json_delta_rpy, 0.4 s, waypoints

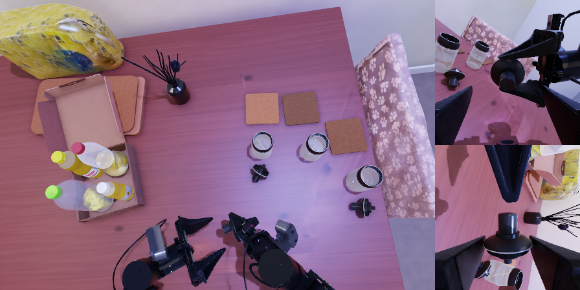R 287 34 160, 59 64 -50, 45 26 86, 55. L 258 85 162, 48 -88 -2, -75 -42 51, 87. Camera 298 -5 851, 25 12 -96, 1 -99 -12

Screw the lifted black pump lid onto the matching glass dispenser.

{"right": {"position": {"x": -1.8, "y": 5.0, "z": 3.0}, "rotation": {"roll": 0.5, "pitch": -0.7, "yaw": -0.6}, "grip": 0.16}, "left": {"position": {"x": 7.1, "y": -12.1, "z": 4.0}, "rotation": {"roll": -0.3, "pitch": -0.9, "yaw": 0.0}, "grip": 1.00}}
